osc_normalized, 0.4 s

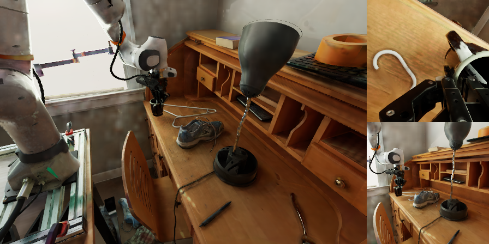R 481 226 97, -1 1 -100, -42 91 2, 7. Camera 246 -589 563, 34 75 -57, 91 -41 0

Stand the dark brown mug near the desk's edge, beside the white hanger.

[-0.003, 0.014, -0.099, -0.003, 0.004, 0.003, 0.99]
